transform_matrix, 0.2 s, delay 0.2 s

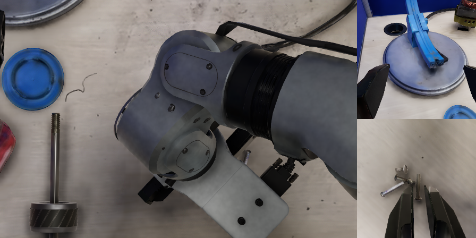R 148 -15 12, -25 -29 -93, -74 67 -1, 10. L 286 224 92, 93 -22 -31, -22 -98 2, 82. Camera 172 -2 694, 5 4 -100, 5 -100 -4
right matrix: -0.626 -0.739 -0.248 0.148 -0.682 0.673 -0.285 -0.015 0.378 -0.010 -0.926 0.012; gripper: 0.010
left matrix: 0.309 -0.220 0.925 0.286 -0.050 -0.975 -0.215 0.224 0.950 0.021 -0.312 0.092; gripper: 0.082

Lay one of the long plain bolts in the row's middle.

right matrix: -0.624 -0.739 -0.253 0.147 -0.684 0.673 -0.280 -0.014 0.377 -0.002 -0.926 0.012; gripper: 0.000
left matrix: 0.309 -0.221 0.925 0.286 -0.049 -0.975 -0.216 0.223 0.950 0.021 -0.312 0.092
